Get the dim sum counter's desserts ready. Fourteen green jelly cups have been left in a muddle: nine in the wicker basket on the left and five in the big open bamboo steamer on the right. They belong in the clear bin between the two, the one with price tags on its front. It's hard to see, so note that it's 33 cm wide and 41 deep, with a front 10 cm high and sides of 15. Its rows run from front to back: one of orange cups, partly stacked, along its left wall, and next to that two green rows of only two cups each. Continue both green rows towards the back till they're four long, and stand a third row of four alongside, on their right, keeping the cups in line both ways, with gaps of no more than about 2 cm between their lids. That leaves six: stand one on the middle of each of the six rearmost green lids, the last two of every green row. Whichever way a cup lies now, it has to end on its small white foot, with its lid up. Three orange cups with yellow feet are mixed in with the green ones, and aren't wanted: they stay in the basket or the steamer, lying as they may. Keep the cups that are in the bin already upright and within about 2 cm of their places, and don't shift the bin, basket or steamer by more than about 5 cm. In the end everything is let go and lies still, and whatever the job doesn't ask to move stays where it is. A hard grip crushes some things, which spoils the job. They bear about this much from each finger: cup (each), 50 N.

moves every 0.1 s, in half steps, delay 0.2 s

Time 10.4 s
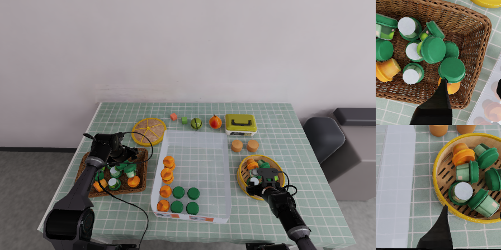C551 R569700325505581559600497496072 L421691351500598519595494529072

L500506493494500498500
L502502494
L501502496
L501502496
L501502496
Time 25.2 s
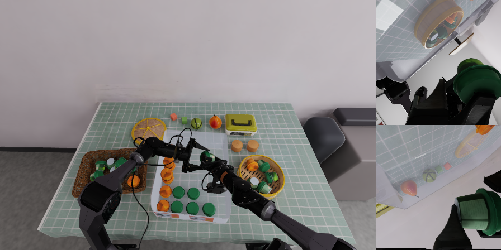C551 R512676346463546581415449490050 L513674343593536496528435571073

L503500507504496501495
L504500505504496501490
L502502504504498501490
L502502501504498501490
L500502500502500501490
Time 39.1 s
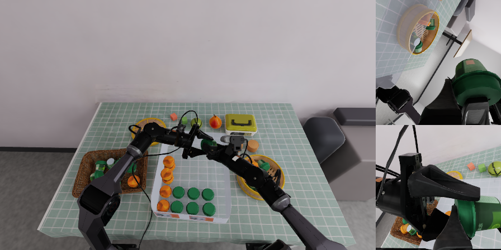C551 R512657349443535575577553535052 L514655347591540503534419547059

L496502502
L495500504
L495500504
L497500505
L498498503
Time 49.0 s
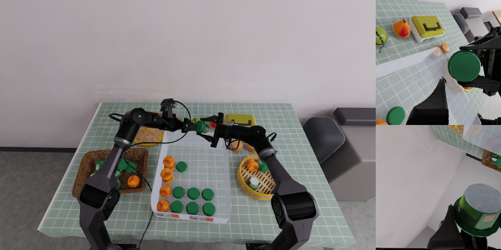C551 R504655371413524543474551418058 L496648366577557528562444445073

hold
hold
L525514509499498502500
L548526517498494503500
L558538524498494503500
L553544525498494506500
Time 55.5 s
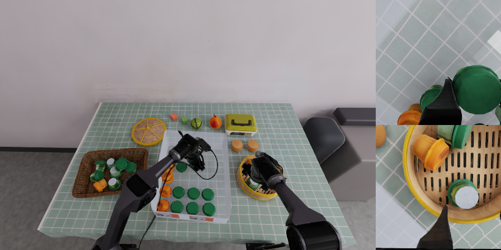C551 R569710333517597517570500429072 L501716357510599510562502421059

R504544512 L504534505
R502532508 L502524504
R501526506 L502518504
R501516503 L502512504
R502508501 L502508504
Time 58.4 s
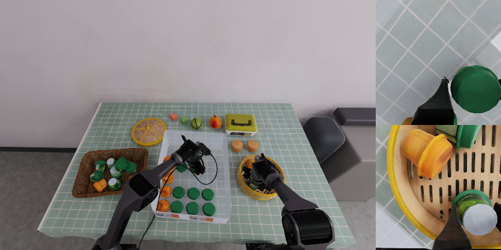C551 R571719334514597517569503428051 L501724358509599511562503422068

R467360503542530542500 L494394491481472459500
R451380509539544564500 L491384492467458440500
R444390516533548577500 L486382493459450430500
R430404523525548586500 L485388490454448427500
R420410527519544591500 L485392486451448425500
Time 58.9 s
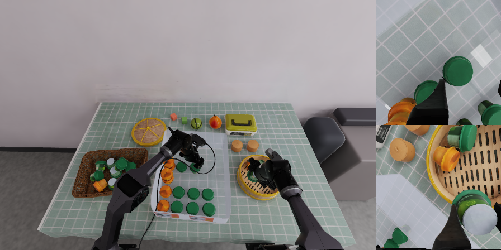C551 R565695335497593537552533421051 L500706357529596505572482433073

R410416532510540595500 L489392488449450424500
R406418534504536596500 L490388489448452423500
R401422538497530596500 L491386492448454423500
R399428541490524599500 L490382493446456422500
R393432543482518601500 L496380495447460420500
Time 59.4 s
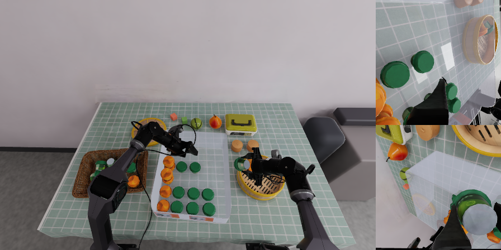C551 R549681340458575550496554416051 L496684356572570496567430476073

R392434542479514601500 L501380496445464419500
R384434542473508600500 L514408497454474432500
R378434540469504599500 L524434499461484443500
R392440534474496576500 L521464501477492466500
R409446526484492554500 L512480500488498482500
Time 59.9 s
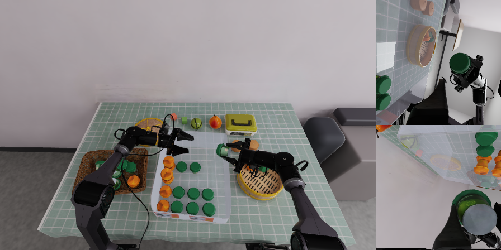C551 R528671351425542552455526414051 L496664355596526502525405520073

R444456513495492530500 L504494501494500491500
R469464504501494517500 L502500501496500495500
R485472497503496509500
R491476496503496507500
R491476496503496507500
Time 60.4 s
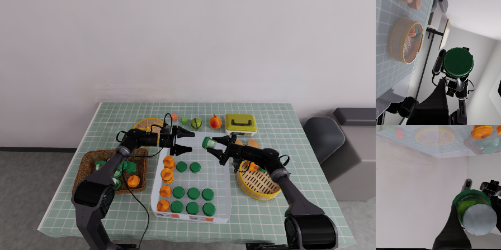C551 R515666355416526547452504412051 L498660355598517503515405527073

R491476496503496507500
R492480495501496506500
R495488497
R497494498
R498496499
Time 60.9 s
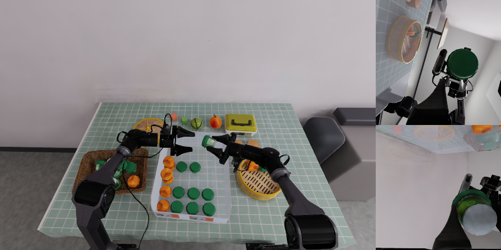C551 R515664356415523547453503412051 L498660355599515503514405528073

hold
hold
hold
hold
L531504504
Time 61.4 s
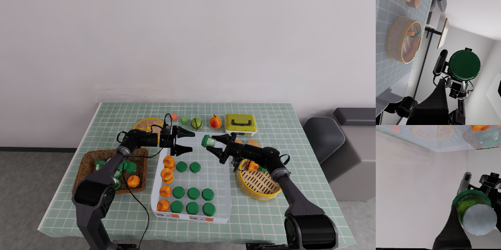C551 R515663355414523546453503412051 L498660355599515503514405528073

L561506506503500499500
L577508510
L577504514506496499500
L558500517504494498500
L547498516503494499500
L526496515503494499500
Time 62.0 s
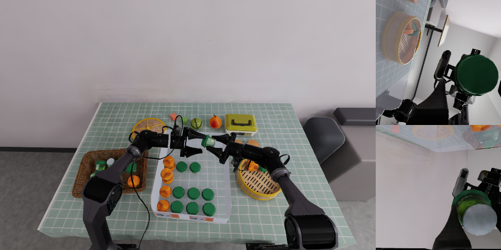C551 R514663355414523546453503412051 L510663355599515501514405528073

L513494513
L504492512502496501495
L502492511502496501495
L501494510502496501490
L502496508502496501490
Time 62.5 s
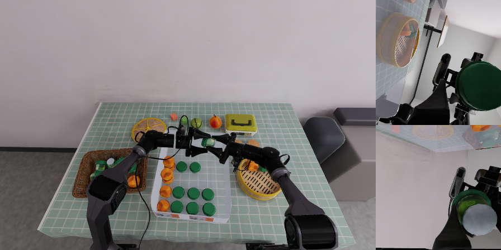C551 R514663355414523546453503412051 L515663355599514501514405527071

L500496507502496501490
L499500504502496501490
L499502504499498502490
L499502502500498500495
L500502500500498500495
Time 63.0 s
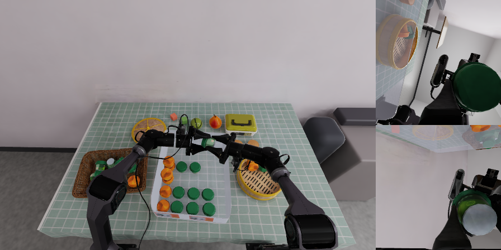C551 R514664355414523546453502412051 L515662356599514502513405527059

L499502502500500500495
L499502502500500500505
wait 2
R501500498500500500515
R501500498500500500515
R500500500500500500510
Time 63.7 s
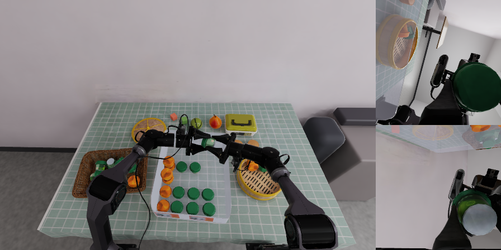C551 R514663355414523546453502412053 L515662356599514503513405527059

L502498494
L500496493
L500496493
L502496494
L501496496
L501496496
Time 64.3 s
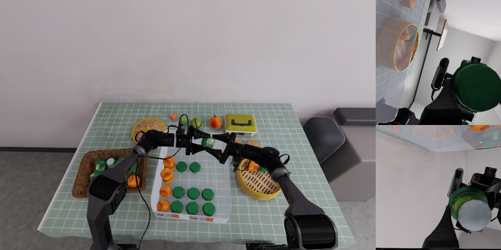C551 R514663355414523546453503412065 L515663357599515504513405527059

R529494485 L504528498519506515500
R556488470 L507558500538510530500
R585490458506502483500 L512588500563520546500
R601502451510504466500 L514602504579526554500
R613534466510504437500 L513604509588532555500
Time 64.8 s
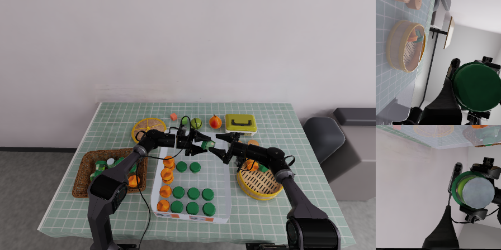C551 R519660353414521547453504412065 L515668356597523500523404515059

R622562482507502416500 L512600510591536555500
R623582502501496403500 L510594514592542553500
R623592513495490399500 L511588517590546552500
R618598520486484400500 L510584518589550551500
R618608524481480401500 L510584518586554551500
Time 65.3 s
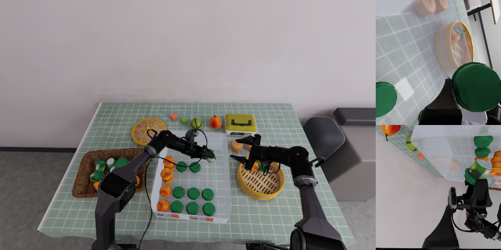C551 R542666349432554549462532413065 L517690354581558497550427453059

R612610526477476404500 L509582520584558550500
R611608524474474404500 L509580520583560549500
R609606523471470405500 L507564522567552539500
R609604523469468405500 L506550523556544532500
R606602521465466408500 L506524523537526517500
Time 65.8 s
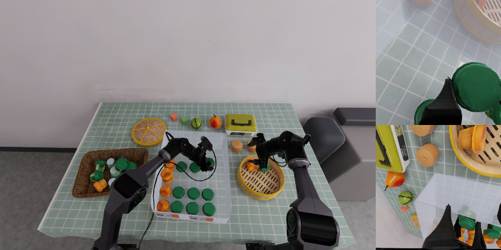C551 R561684353470589535496536407065 L518707353558581503537477410059

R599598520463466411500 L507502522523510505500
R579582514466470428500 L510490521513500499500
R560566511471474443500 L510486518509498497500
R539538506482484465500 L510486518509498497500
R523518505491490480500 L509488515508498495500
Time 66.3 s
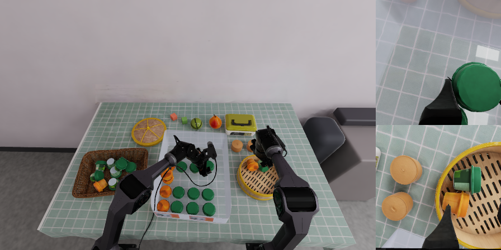C551 R580705357524597510534501406065 L518715354547588509518500402059

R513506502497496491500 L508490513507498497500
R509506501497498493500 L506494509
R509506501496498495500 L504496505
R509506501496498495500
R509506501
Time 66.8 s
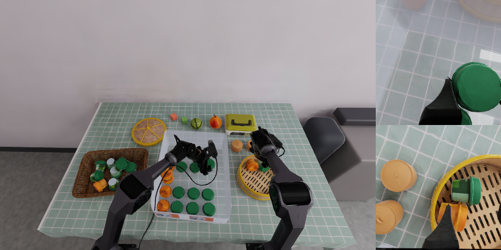C551 R583708357533594507538493408065 L519713356548587512518504402059

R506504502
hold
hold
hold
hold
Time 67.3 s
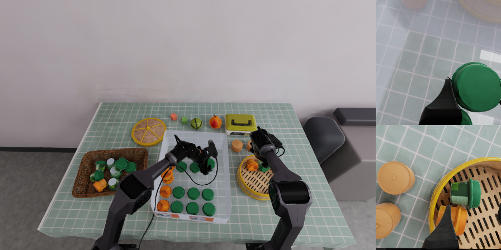C551 R584709357534594505538491408065 L519713356548587512519504402059

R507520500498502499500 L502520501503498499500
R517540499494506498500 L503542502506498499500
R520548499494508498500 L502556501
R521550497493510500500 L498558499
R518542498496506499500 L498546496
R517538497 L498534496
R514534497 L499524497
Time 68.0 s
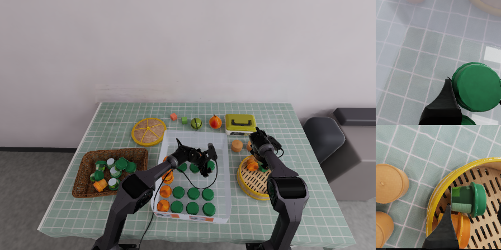C551 R586715357536593500536486408065 L519721357548586516520507402059

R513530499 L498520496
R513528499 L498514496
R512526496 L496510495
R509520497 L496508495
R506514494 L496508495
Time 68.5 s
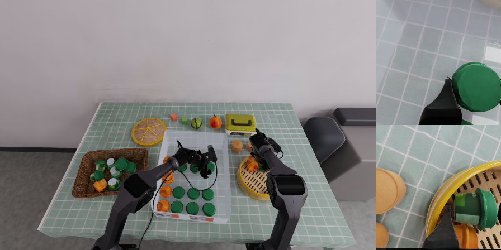C551 R588720358536593500536486408065 L519724357548586516520507402059

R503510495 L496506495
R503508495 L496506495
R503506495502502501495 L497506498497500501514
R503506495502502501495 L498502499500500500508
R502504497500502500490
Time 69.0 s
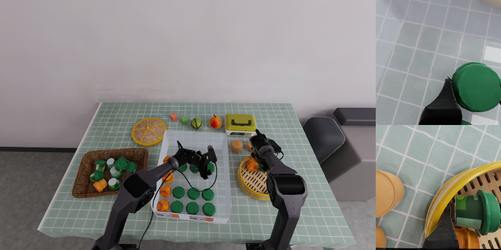C551 R588722357536593500536486408064 L519725356548586515520506402061

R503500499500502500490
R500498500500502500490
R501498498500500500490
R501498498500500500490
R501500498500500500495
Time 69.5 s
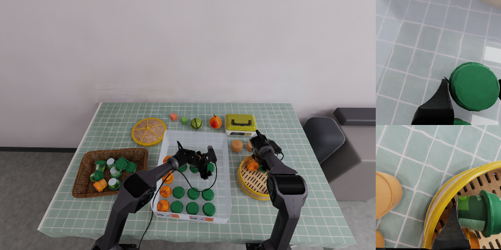C551 R589722357536593500535487407052 L519725356548586515520506402067

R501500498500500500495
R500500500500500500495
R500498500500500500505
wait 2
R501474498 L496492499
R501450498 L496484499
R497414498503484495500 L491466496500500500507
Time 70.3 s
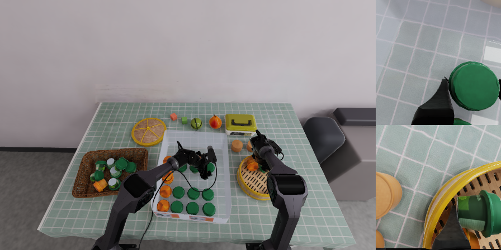C551 R589722357536593500535487407051 L519725356548586515520506402067

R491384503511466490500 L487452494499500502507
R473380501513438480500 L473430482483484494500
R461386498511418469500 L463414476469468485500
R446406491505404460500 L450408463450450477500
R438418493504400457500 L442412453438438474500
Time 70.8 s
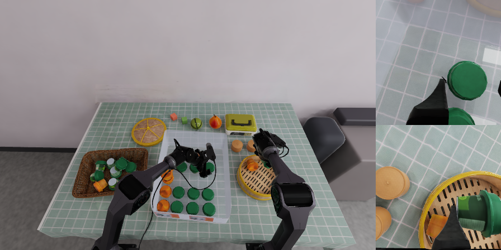C551 R588706355541591510551487415052 L517716355550585515524503403073

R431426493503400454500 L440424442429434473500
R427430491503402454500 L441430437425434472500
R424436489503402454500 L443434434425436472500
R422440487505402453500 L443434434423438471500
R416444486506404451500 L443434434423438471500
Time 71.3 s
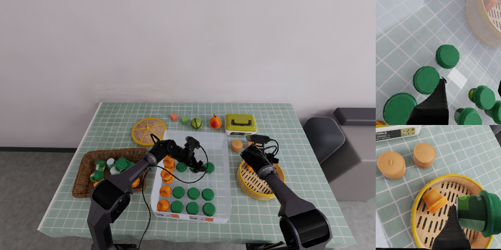C551 R576691351548578541587466463051 L505698348560580507560461430073

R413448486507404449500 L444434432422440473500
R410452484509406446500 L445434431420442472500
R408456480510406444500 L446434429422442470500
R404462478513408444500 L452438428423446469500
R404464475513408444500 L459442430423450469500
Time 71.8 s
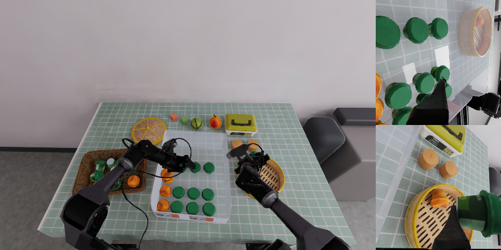C551 R561682347534562570575437519052 L492684337573568501568427491073

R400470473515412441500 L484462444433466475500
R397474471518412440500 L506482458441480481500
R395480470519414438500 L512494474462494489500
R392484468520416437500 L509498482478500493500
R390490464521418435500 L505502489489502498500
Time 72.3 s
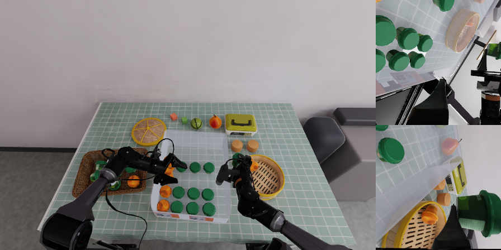C551 R543678341507548587521414546051 L486676327584555498550425543073

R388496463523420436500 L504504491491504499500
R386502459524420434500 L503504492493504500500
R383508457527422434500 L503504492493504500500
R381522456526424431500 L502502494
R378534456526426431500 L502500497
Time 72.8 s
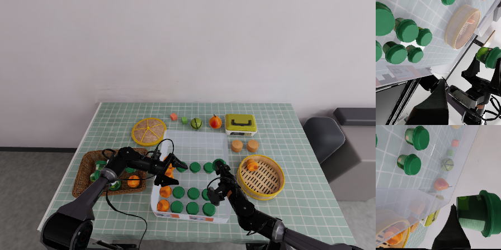C551 R522678335476540588458414528051 L487675326585553496549426547073

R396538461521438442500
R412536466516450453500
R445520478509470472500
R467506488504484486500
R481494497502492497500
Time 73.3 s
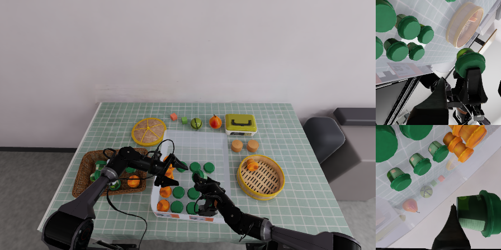C551 R503685327456543579422438490051 L487676325585553494549427548073

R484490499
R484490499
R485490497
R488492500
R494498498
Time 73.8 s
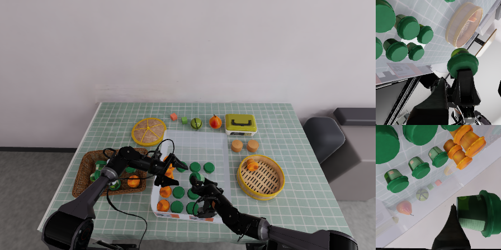C551 R501686326454544577420442485052 L487675325585553494549427548073

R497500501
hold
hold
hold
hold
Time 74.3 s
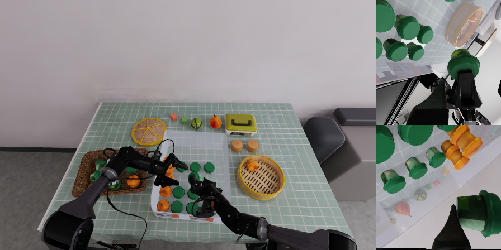C551 R499685326453544577420442485052 L487675325585553494549427548073

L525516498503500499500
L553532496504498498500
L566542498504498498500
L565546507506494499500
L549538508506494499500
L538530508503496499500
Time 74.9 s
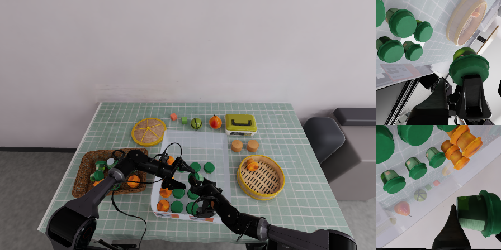C551 R499685326453544577420442485052 L495680323585552492549427547073

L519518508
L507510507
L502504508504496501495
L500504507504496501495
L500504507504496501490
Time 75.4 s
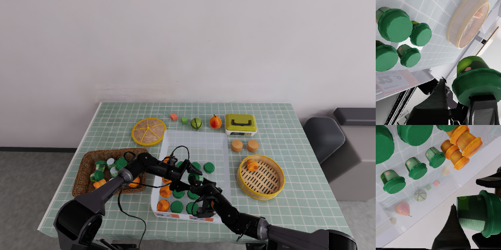C551 R499685326453544577420441485052 L501684323585552493549427547072

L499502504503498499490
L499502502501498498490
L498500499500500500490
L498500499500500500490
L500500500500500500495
